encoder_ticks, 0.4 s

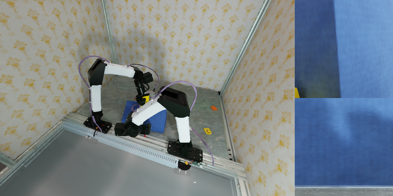R joints 102 105 58 -50 48 98, 59 -8 62, 74 8 -67, 12 -99 1, 86. L joints -40 103 80 -61 26 37, 205 11 126, -24 -38 -89, -96 -8 29, 75. Camera -395 -209 710, 73 25 -64, 32 -95 0
3206,3243,2710,1476,2591,3168,86,1591,3222,2961,1350,2346,2474,75

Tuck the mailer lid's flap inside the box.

3206,3243,2710,1476,2591,3168,86,1570,3223,2936,1339,2362,2476,76
